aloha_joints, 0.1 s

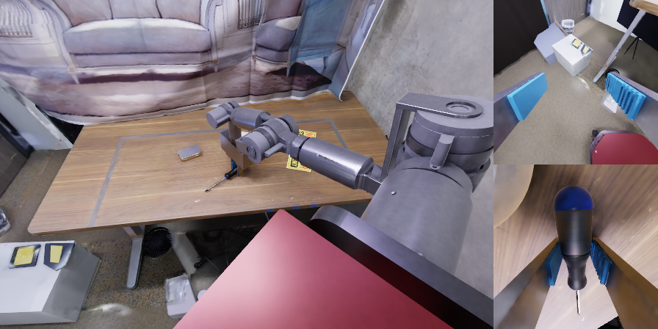R joints 166 -83 93 -6 -1 -70 -86, 472 -503 20, 0 -1 -100, -98 19 -1, 33. L joints -78 -89 106 -104 18 47 -23, 458 376 47, 73 1 -69, 2 -100 0, 74. Torso joints 317. Base. Head -49 49. Camera 31 -58 755, 44 -50 -75, -75 -66 0
[-1.354, -1.548, 1.844, -1.812, 0.320, 0.826, -0.397, 1.00, 2.892, -1.451, 1.618, -0.099, -0.026, -1.218, -1.502, 0.45, 0.317, 0.000, 0.000, 0.000, -0.851, 0.848]

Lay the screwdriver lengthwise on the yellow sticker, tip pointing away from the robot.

[-1.354, -1.548, 1.844, -1.812, 0.320, 0.826, -0.397, 1.00, 2.892, -1.451, 1.619, -0.099, -0.027, -1.218, -1.502, 0.00, 0.317, 0.000, 0.000, -0.001, -0.848, 0.848]
